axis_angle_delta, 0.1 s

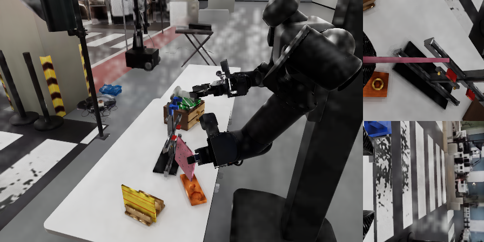R 414 -77 319, 97 -1 -24, -2 -100 -5, 68. L 340 316 208, 51 -52 -68, -78 -62 -12, 7. Camera 221 1039 797, 19 -85 -50, -98 -21 0

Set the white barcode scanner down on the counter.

right position: 1.5 -4.5 -2.1; rotation: -0.10 0.98 -0.19 8.8; gripper: 7.5
left position: 2.5 4.4 -2.1; rotation: -0.14 0.13 0.98 15.2; gripper: 0.0
